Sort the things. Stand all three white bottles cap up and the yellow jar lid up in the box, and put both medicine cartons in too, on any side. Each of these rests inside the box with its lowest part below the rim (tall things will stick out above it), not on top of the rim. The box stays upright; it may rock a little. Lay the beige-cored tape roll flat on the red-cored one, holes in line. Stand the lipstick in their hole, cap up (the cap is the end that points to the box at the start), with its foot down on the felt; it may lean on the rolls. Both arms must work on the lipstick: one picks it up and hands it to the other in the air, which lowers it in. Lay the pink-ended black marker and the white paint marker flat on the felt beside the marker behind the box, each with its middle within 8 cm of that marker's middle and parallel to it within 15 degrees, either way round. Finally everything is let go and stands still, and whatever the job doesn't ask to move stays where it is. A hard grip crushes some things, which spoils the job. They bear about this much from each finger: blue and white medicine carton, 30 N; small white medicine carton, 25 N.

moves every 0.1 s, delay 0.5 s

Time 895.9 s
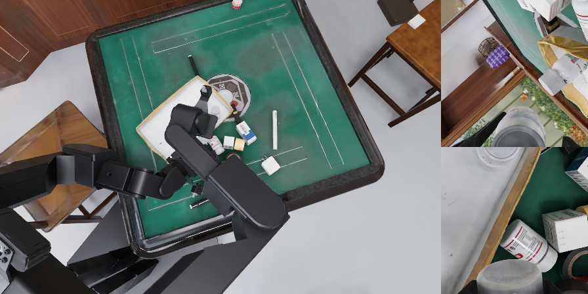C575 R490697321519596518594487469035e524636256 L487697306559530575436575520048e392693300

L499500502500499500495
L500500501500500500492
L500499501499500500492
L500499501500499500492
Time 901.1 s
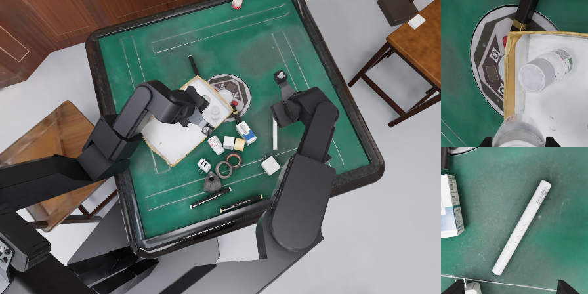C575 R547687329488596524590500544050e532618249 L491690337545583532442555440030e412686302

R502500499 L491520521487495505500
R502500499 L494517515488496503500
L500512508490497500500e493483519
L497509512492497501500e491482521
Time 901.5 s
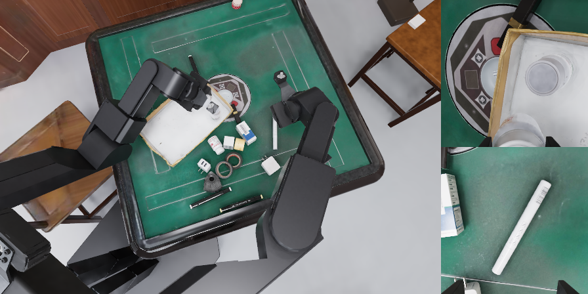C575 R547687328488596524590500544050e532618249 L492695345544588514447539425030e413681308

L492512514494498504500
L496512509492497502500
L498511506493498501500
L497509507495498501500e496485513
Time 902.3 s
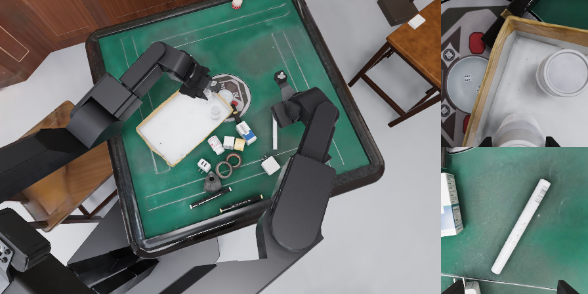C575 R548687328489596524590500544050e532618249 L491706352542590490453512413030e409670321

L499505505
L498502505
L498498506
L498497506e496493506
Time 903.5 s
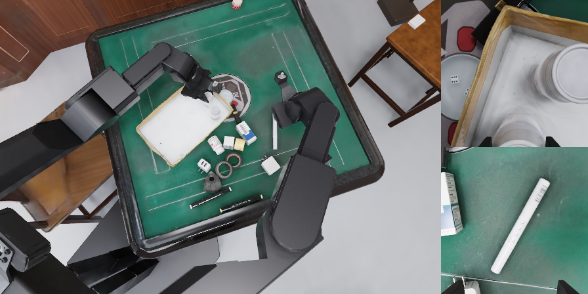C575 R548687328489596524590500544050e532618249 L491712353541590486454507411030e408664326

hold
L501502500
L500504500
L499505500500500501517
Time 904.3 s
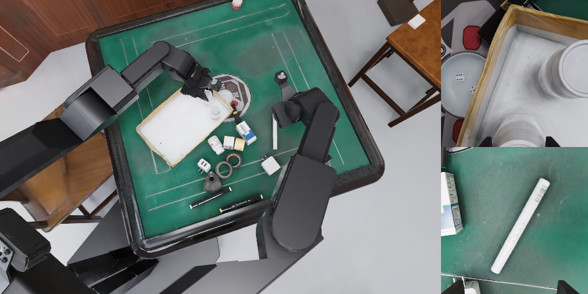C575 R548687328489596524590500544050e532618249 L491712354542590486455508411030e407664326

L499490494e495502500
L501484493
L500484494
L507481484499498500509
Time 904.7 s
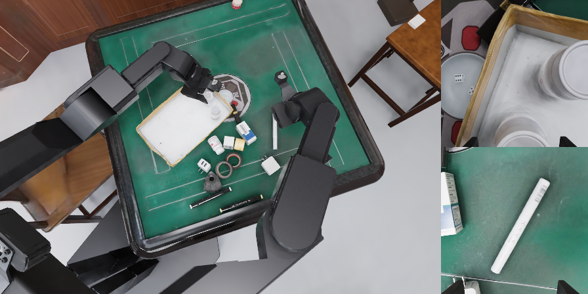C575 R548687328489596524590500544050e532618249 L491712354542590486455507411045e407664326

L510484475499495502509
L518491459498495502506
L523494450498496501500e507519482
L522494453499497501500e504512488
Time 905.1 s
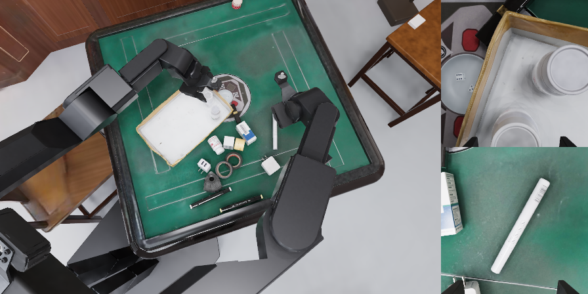C575 R548687328489596524590500544050e532618249 L491705353542590486455507411045e407665325

L513500460503498505500
L513504459500496504500
L518508450499497504500e505501497
L518510452501498505500e509499497
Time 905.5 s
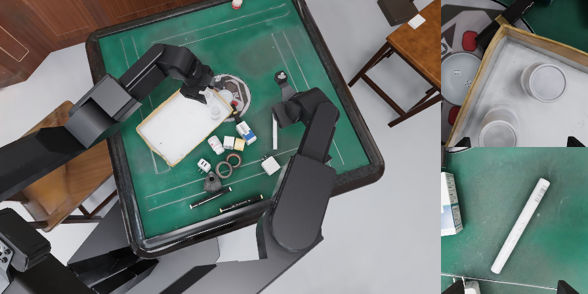C575 R548687328489596524590500544050e532618249 L493699346538592488465502407054e408670321

L513510461502498505500
L512509468500497503500
L513508466498499501500
L509513472498500502500e507498498
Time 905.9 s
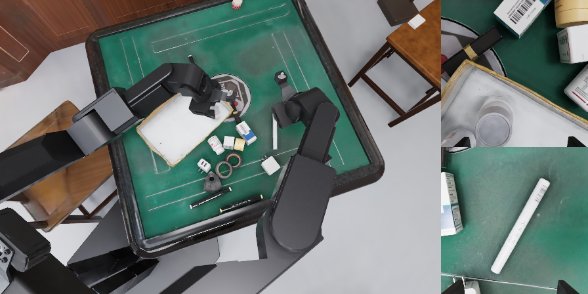C575 R548687328489596524590500544050e532618249 L498699333533594492474500403054e409673319

L507514480e504494503
L503514489501501502500
L502508499501498501500
L502508499e502490507
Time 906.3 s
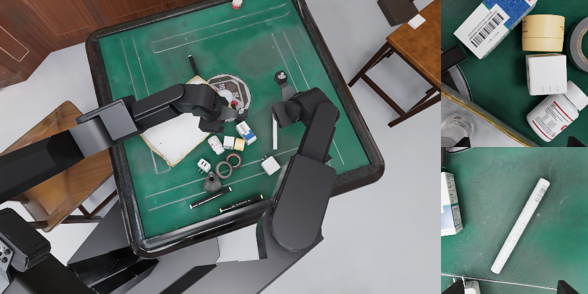C575 R548687328489596524590500544050e532618249 L503701322528596495482500402054e412672318

L501507496e502487510
L497506505503500503500
L498505509
L499507507
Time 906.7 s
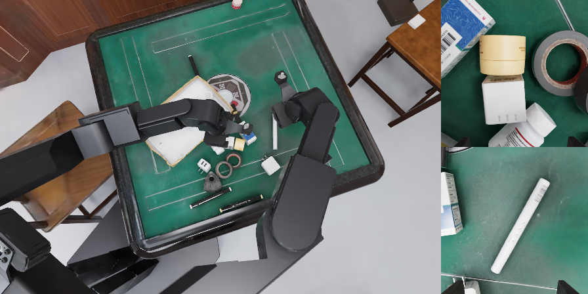C575 R548687328489596524590500544050e532618249 L505706314526596493481498402054e414671317

L499507505501500501500e500487510
L499504503e500488510
L497502507504500501500
L499501502
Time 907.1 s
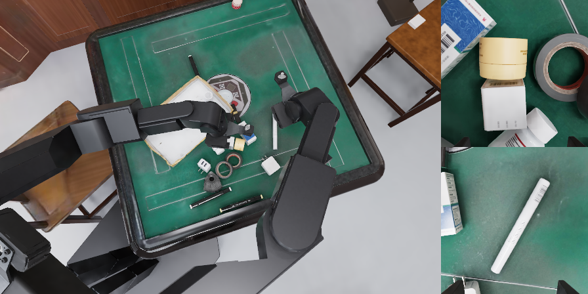C575 R548687328489596524590500544050e532618249 L506708314526596494483498402054e415668319

L499502500
L498503500
L498503500
hold
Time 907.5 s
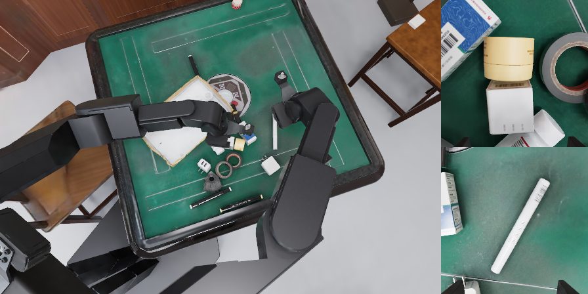C575 R548687328489596524590500544050e532618249 L506710316525597495483499401054e415665322

hold
hold
hold
L503508500500498500500
L505517499500496500500
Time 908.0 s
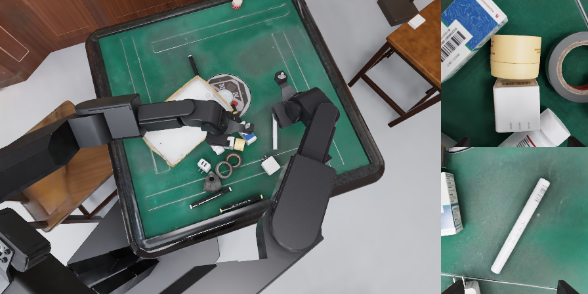C575 R548687328489596524590500544050e532618249 L506710316525597495483500401054e415665322

L505524496
L505529490498500502500e511500494
L507528486498501502500e513498494
L507523489499502502500
L507515491
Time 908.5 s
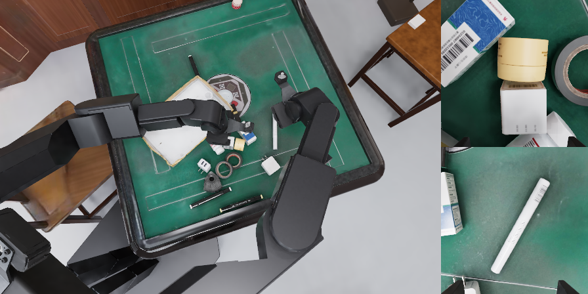C575 R548687328489596524590500544050e532618249 L507710318527596498486502401054e415665322

L505511492
L506506491
L506504491
L506502490500501501495
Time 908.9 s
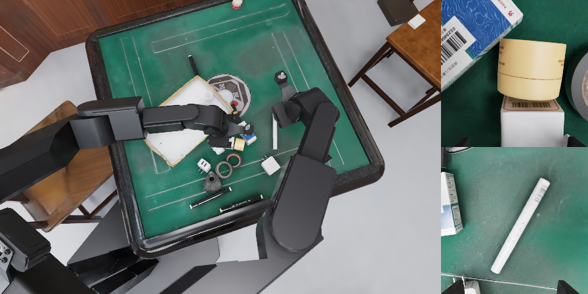C575 R548687328489596524590500544050e532618249 L508720318527596497488500401054e416665321

L505501491500501501495
L505501491499502500492
L505501491499502500492
L504501492500501500492
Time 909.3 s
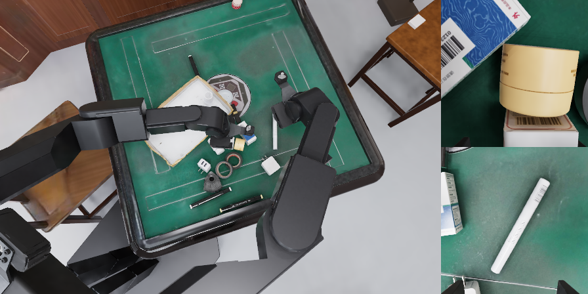C575 R548687328489596524590500544050e532618249 L508724318526597497488500401054e418665320

L504500493500501500492
L502499495500501500492
L502499498500500500492
L501500498500500500493
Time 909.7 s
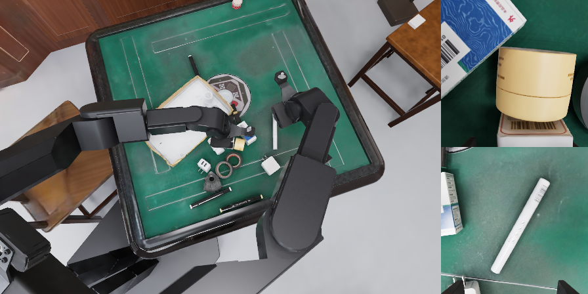C575 R548687328489596524590500544050e532618249 L509724318526597497488500401045e418665320

L501500499500500500495
L500500499500500500495
L499493507500499500506
L498485514501499499500
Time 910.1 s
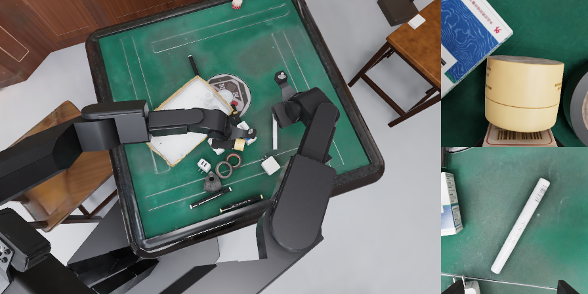C575 R548687328489596524590500544050e532618249 L510724316526597497487500401034e419665319

L497486514
L498484513e495488512
L496487515e494487512
L494489517
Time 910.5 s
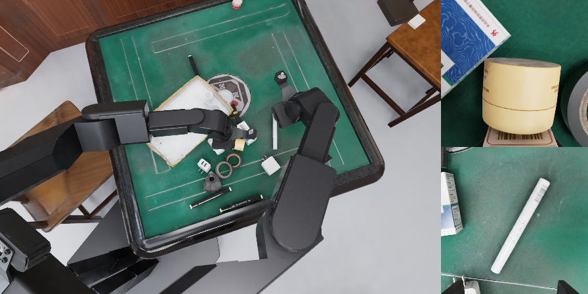C575 R548687328489596524590500544050e532618249 L509724316525597497487500401033e420665319

L495491513
L495490511
L496488512
L495487514
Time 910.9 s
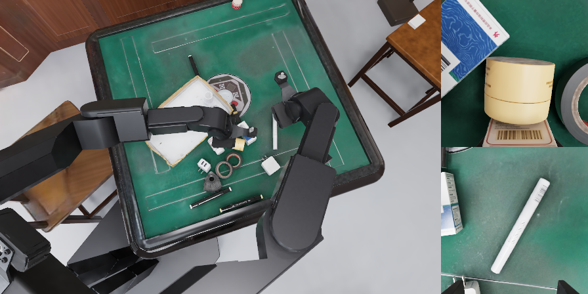C575 R548687328489596524590500544050e532618249 L510720316526597495487498401033e419664320

L495482517
L494478518e492484515
L496482517e493485513
L496490515
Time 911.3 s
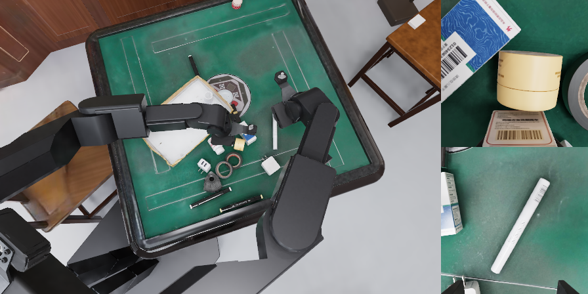C575 R548687328489596524590500544050e532618249 L509718318525597496486500401033e419661322

L496499508
L495501506
L495501507
L495500507
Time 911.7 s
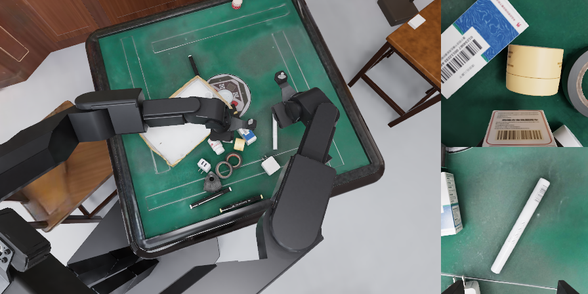C575 R548687328489596524590500544050e532618249 L509713320526596495487498401033e418659324

L495501506
L497500504
hold
hold
hold
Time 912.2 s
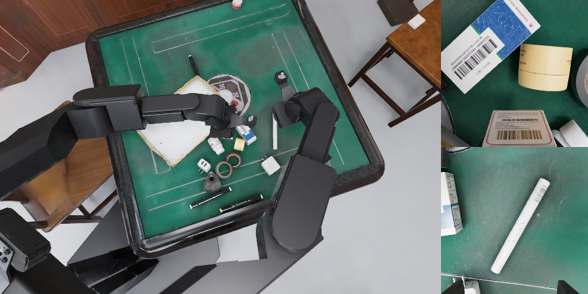C575 R548687328489596524590500544050e532618249 L508711322526596496487500401033e417657326

hold
L500487501
L499473502
L498454507502503497500
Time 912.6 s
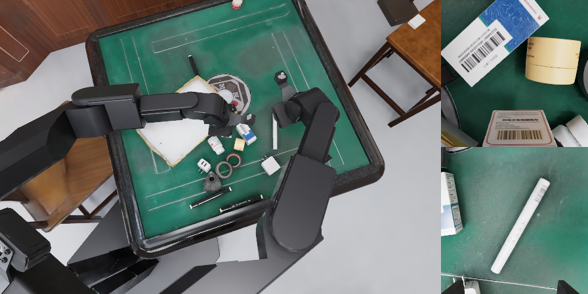C575 R548687328489596524590500544050e532618249 L508711323526597497488500401033e416657326

L498440514506506494500
L492438520508506494500e483461525
L487441521508506494500e479458525
L482453528510507496500
L480464526507506497500
L479482527505503500500
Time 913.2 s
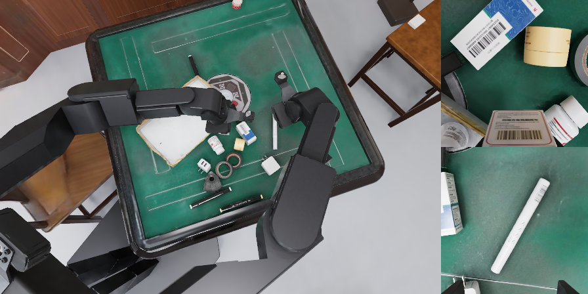C575 R548687328489596524590500544050e532618249 L505701324525597498485502401033e414653329

L480490529504503500500e479472512
L488495520e488473509
L484504524505501503500
L485515520503503503500
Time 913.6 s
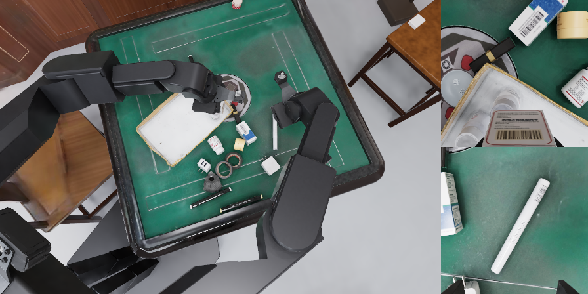C575 R548687328489596524590500544050e532618249 L499681333531595506477514404033e406640338

L484518522502501504500
L483523523500500505500
L484529519500502505500e497497501
L483533519500502506500e500499500
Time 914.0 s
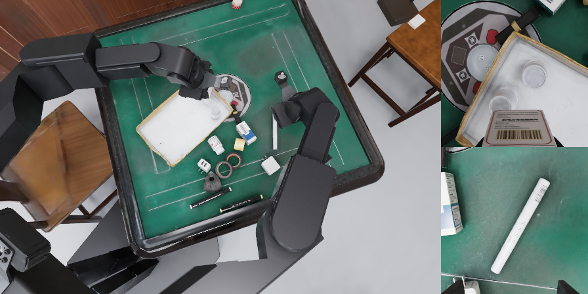C575 R548687328489596524590500544050e532618249 L492678342532594509471519406033e398632342

L485525517500501506500
L492524514499501504500
L495532510498504505500
L496529507498502506500
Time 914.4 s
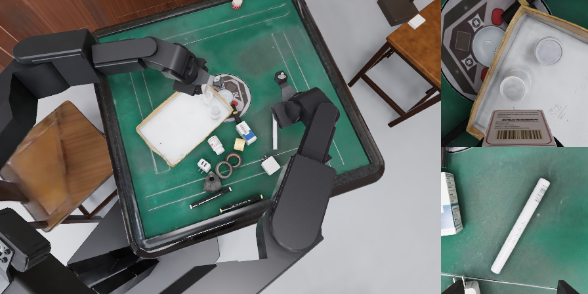C575 R548687328489596524590500544050e532618249 L487685348529595510465520408033e396631343

L499528503498501505500
L501527500498504504500
L499532501497502504500
L497532503496499504500
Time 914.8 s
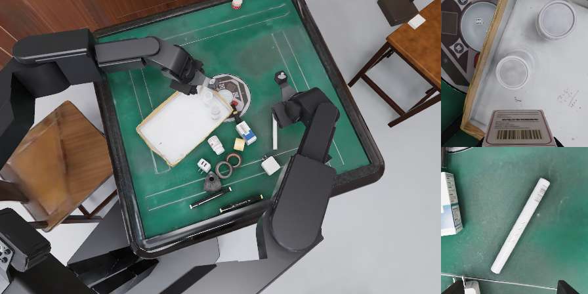C575 R548687328489596524590500544050e532618249 L482694353523597509458518411033e396631342

L497528501497499504500
L501518500
L503514496
L504514496498501501500
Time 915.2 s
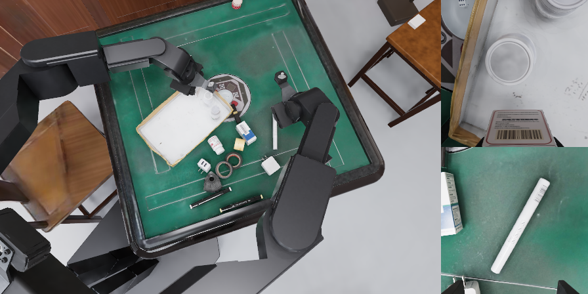C575 R548687328489596524590500544050e532618249 L480705357518598506453514413033e400633341

L503516495
L503515496
L503513495
L502511497
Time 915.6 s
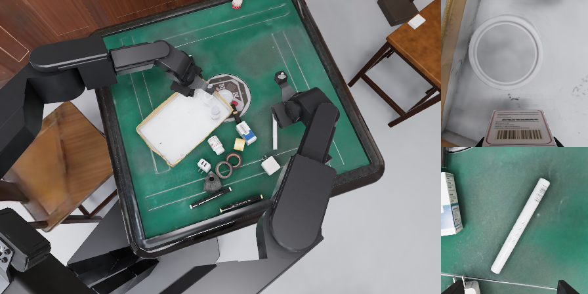C575 R548687328489596524590500544050e532618249 L478712359515599504454511412033e403635340

L503508499499500500500
L503507501
L503506499
L504504496e503506497
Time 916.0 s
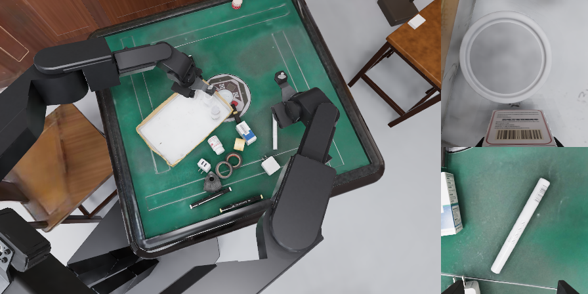C575 R548687328489596524590500544050e532618249 L477716360514599503454509412033e405636339

L506503493e503506497
L508504491
L507504492
L507503492
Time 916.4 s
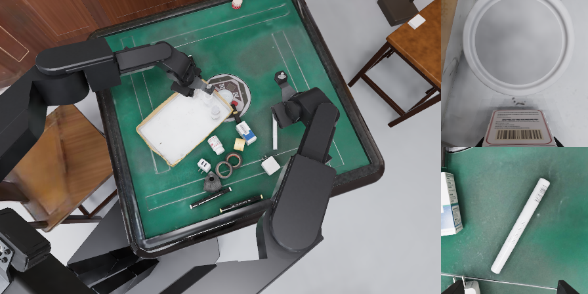C575 R548687328489596524590500544050e532618249 L476718362514599503454509412033e405637339

L504503494
L502502497
hold
hold
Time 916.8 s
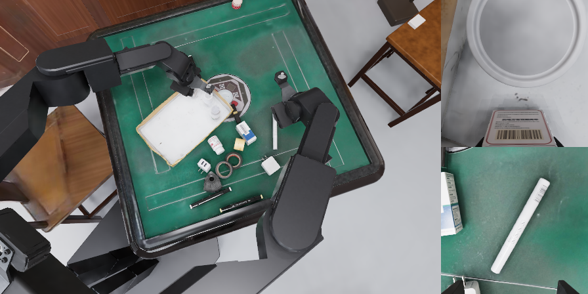C575 R548687328489596524590500544050e532618249 L476718362514599504454510412033e405638339

hold
hold
hold
hold
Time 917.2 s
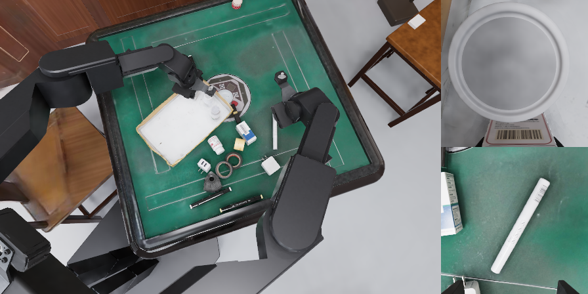C575 R548687328489596524590500544050e532618249 L477719360514599503454509412033e406638338

hold
L500502500
L500503501
R489510496499499501500 L499502502501499500518
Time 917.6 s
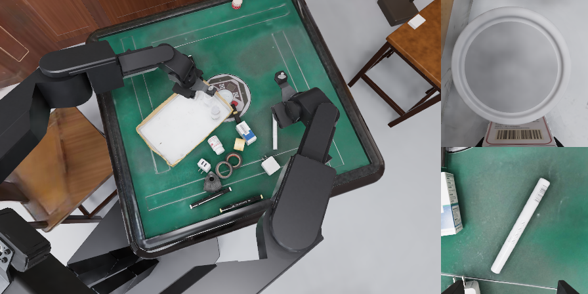C575 R548687328489596524590500544050e532618249 L478719360514599503454509412033e407638338

R479521493499498501500 L498499504502499500518
R478521492499496501500 L498498503501500500512
R470522494498493501500 L497497504
R465519498499493500500 L496496506
R460520497499492501500 L496495507501499500500
R460526496499492501500 L497489507
